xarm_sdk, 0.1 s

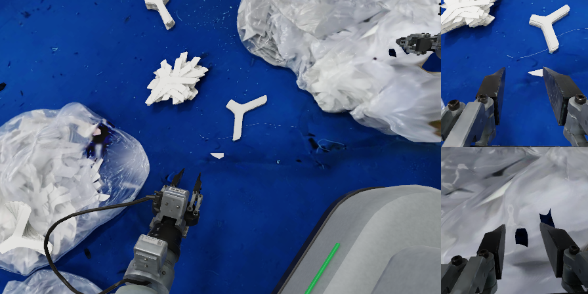R 130 -561 175, 36 -46 -81, -78 -62 0, 35. L 348 -23 144, 30 -75 -59, -93 -37 0, 35. Camera 250 -1 758, 13 -17 -98, -81 -59 0
right.set_servo_cartesian([130.2, -561.1, 174.6, 179.9, -35.8, -51.5])
right.set_gripper_position(293)
left.set_servo_cartesian([348.3, -22.6, 143.8, -180.0, -54.0, -68.2])
left.set_gripper_position(294)

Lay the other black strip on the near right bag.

right.set_servo_cartesian([130.9, -560.1, 205.2, 180.0, -35.9, -51.6])
right.set_gripper_position(290)
left.set_servo_cartesian([348.4, -22.6, 143.9, -180.1, -54.0, -68.1])
left.set_gripper_position(297)
